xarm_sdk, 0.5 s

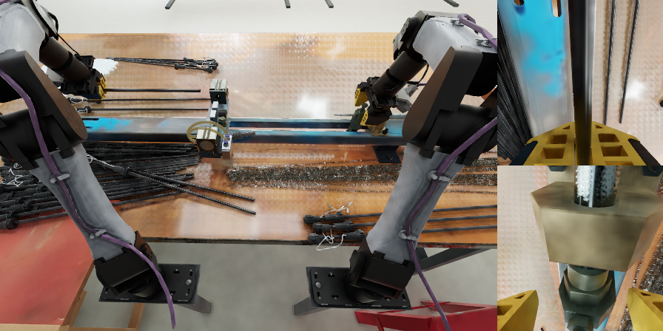R 433 -314 134, 16 19 -97, -98 -4 -17, 63. L 443 436 190, 40 -1 -91, 91 0 40, 6. Camera -82 1 551, 60 2 -80, 2 -100 -1
right.set_servo_cartesian([432.9, -314.1, 134.4, -169.8, 10.3, -85.6])
right.set_gripper_position(579)
left.set_servo_cartesian([443.5, 435.9, 190.3, 156.2, 0.6, 89.6])
left.set_gripper_position(52)

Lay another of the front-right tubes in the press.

right.set_gripper_position(585)
left.set_servo_cartesian([445.0, 434.6, 172.0, 159.1, 0.1, 89.6])
left.set_gripper_position(0)
